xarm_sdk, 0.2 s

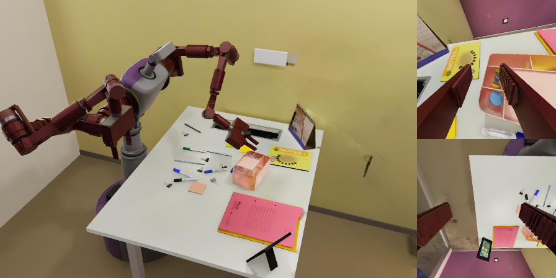R 182 -473 417, 0 1 -100, -1 100 1, 92. L 598 105 150, 82 12 -56, 4 -99 -16, 36. Camera 918 -1470 1279, -29 77 -56, 94 35 0
right.set_servo_cartesian([181.8, -473.2, 416.5, 179.6, 0.0, -179.5])
right.set_gripper_position(850)
left.set_servo_cartesian([598.1, 105.0, 150.2, -164.2, -54.1, -10.8])
left.set_gripper_position(336)

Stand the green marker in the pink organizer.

right.set_servo_cartesian([181.9, -473.2, 416.8, 179.6, 0.1, -179.5])
left.set_servo_cartesian([589.1, 104.6, 161.1, -160.3, -46.9, -8.4])
left.set_gripper_position(326)
